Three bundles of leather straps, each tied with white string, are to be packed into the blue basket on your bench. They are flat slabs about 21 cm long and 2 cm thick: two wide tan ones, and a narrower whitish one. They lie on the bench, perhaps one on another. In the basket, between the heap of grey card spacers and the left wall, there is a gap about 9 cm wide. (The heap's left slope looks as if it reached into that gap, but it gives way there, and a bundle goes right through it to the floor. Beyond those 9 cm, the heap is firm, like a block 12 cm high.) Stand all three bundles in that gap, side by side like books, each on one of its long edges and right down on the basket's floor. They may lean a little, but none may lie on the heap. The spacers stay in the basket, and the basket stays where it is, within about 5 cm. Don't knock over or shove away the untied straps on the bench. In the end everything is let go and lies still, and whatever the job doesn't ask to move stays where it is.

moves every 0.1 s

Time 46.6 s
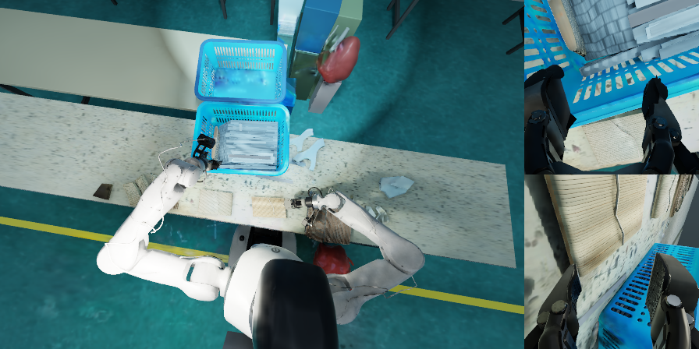C580 R531738249414550492450414495061e625661202 L441698303517589543592501462065e384646212

L513501472500511500500
L516501466500513500500
L517503467500513500500
L518505468500513500500
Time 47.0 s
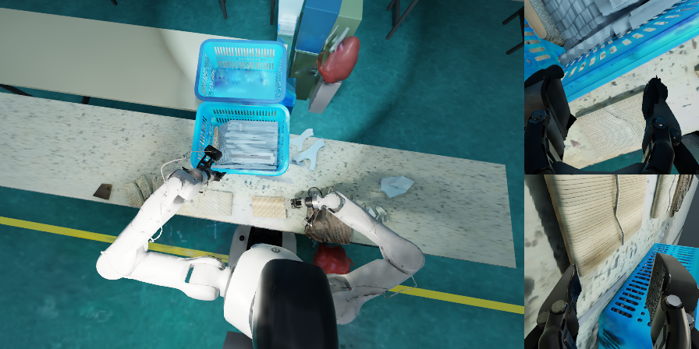C580 R531738249414550492450414495061e625661202 L447699290524589539584501446065e380651206

L517506470500512500500
L517509471500513500500
L518512471500513500500
L517513473499512500500
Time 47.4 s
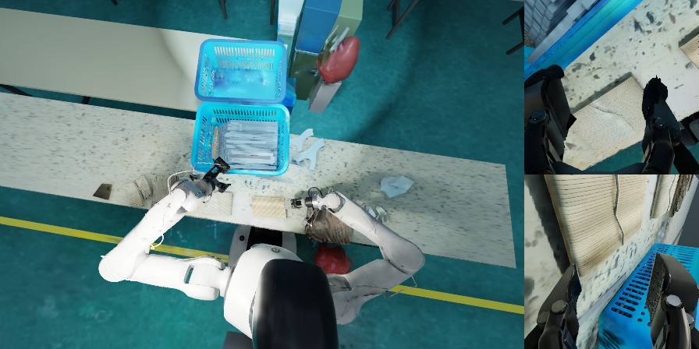C580 R531738249414550492450414495061e625661202 L453703278530589534573501432065e378656203

L517516474499512500500
L517520475500513501500
L517521475499513500500
L518523477499512500500
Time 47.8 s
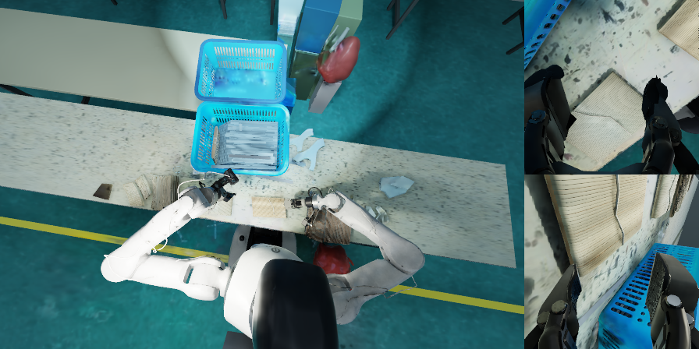C580 R531738249414550492450414495061e625661202 L460711269535589528560502420065e377659201

L518526480499512500500
L518528478498512501500
L517529480498512501500
L517530481499512500500
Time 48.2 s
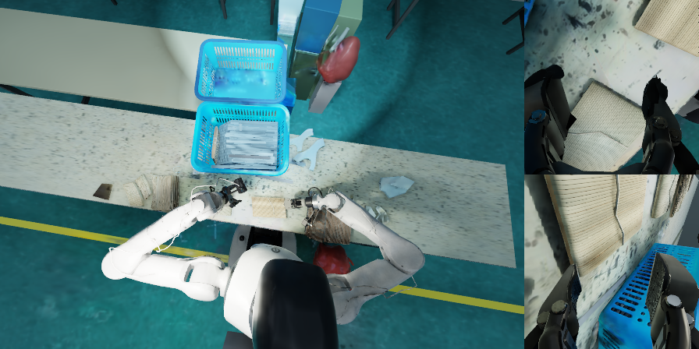C580 R531738249414550492450414495061e625661202 L467721261539590521545502411065e378658203

L516532481499512500500
L510520486498507501500
L510520487498507501500
L514524487499510500500
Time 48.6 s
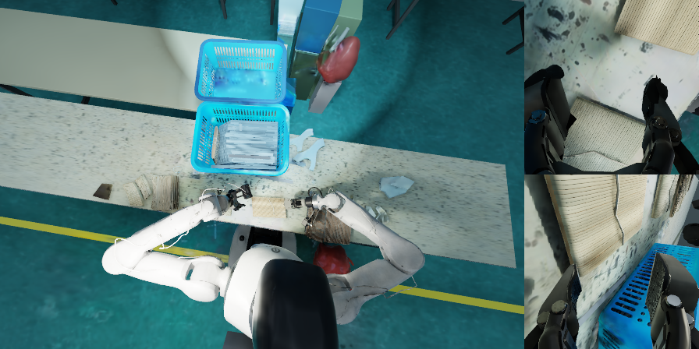C580 R531738249414550492450414495061e625661202 L472730256541590516533502406065e380656207

L514528482498511501500
L510520486498507501500
L508516489499506501500
L508515492500506500500
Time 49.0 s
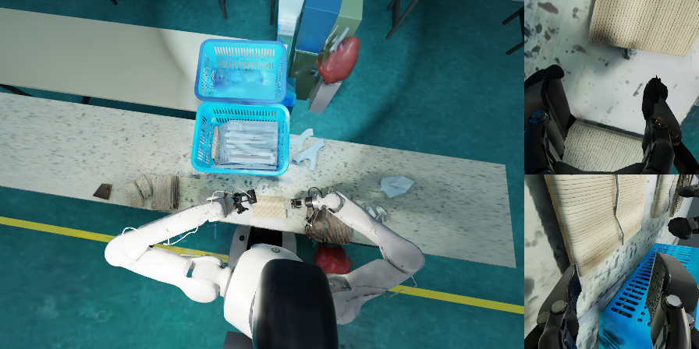C580 R531738249414550492450414495061e625661202 L476737252542590511523502403065e383653213

L507514491499505500500
L505512492498504500500
L504509495499503500500
L503508496
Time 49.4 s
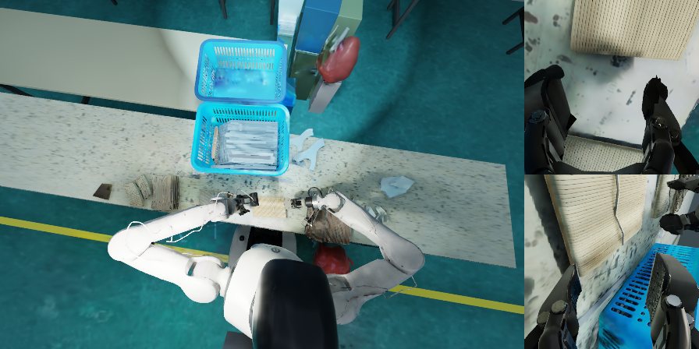C580 R531738249414550492450414495061e625661202 L478741249542590508518501402065e385652217

L503506497500502501500
L503506496
L503505497500502500500
L503505497
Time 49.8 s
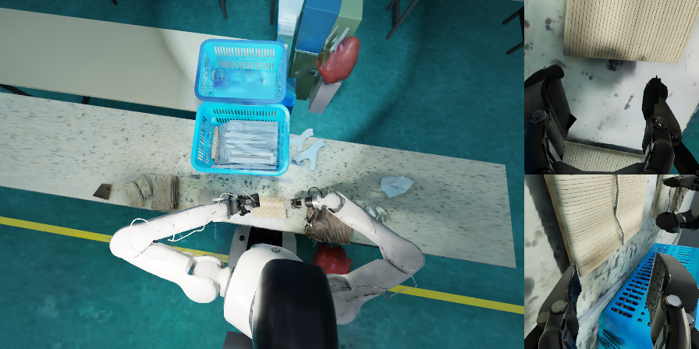C580 R531738249414550492450414495061e625661202 L479743248542591508515501401065e386651219

L503505497499502500500
L501503498
hold
hold
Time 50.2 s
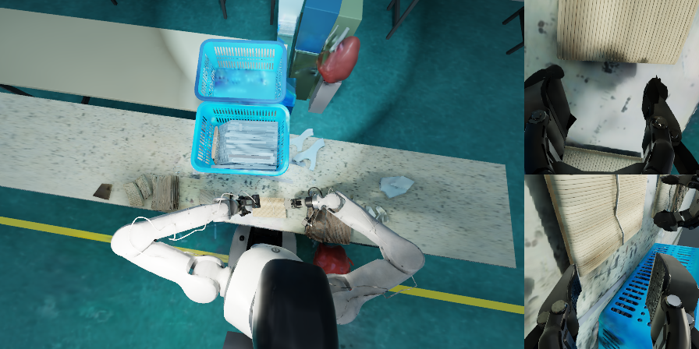C580 R531738249414550492450414495061e625661202 L480744247542591506514500401065e387651220

hold
R500509499 L501511501
R499519499 L502521501
R498519499 L503521499
R498514498 L504516498
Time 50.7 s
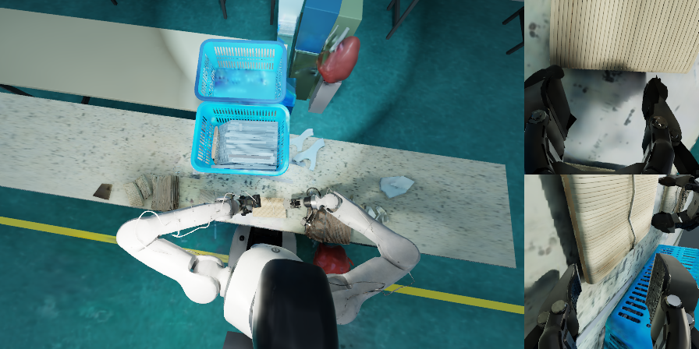C580 R530743249414550492450414495061e624663204 L481750248542591506514500401065e390652224

R496507499 L504508499
R493505498 L505503500
R491502499 L504500501
R490501498
